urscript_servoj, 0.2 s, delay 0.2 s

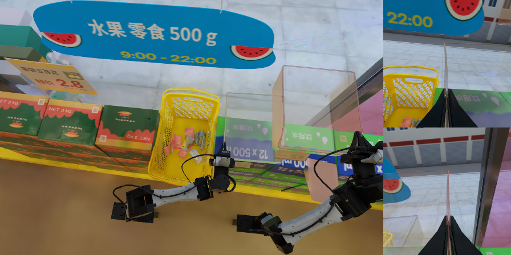R joints -54 79 109 -33 -55 1, 298 -495 654, 100 0 -3, 0 -100 -6, 3. L joints -71 107 79 29 -69 -5, 299 -92 421, 100 -4 1, -4 -99 12, 3. Camera 0 4 1408, 35 4 -94, 9 -100 -1
servoj([-0.9487, 1.3830, 1.9078, -0.5768, -0.9525, 0.0174]) # right
rq_move(247) # right
servoj([-1.2462, 1.8741, 1.3852, 0.5104, -1.2102, -0.0939]) # left
rq_move(247) # left

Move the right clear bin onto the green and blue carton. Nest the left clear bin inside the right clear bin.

rq_move(255) # right
servoj([-1.2531, 1.9143, 1.3665, 0.5356, -1.2147, -0.1014]) # left
rq_move(179) # left
